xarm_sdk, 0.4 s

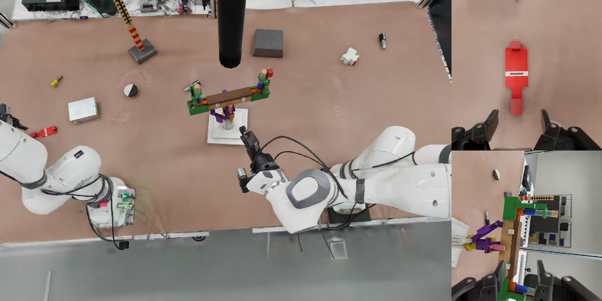R 115 -64 386, 90 36 -25, 21 14 97, 44. L 294 939 44, 5 -23 -97, -96 -28 2, 58. Camera -177 11 1164, 29 -1 -96, -6 -100 0
right.set_servo_cartesian([114.8, -63.9, 385.9, 104.5, 2.9, 112.5])
right.set_gripper_position(444)
left.set_servo_cartesian([294.1, 938.5, 44.2, 178.8, -13.7, -73.5])
left.set_gripper_position(591)

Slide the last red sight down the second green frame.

right.set_servo_cartesian([114.8, -63.8, 386.1, 104.5, 2.9, 112.5])
right.set_gripper_position(447)
left.set_servo_cartesian([302.6, 932.1, 21.9, 179.9, -14.5, -73.2])
